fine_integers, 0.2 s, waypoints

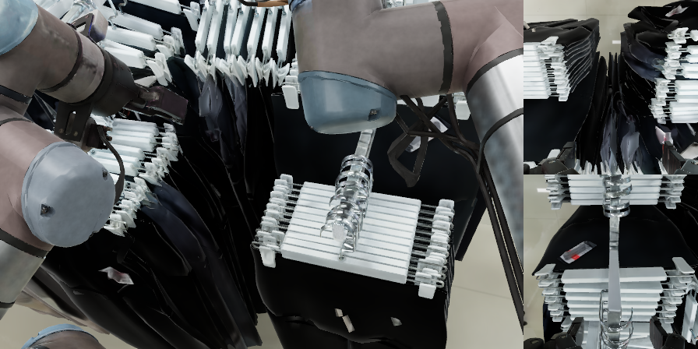R 514 30 1415, 58 0 -82, 0 100 0, 70. L 376 309 1367, 48 -1 -88, 1 100 -1, 88. Camera -37 -91 1860, 53 33 -78, 33 -93 -17
51402,3022,141466,-39,25254,-4,7027,37572,30895,136743,106,26413,-184,8759

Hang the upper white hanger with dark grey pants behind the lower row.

53720,3057,141289,-49,25292,-4,6959,37572,30895,136743,106,26413,-183,8760
